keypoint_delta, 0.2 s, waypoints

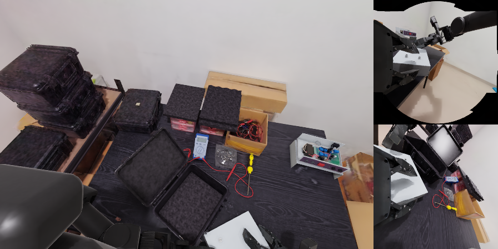R 255 790 71, -44 53 72, 87 45 20, 76. L 89 782 -22, 90 42 -12, -44 84 -32, 59. Camera 861, 0 81 59, 100 0 0

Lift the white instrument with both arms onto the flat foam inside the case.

R494501496496497500503502501 L503503502504495511497500507
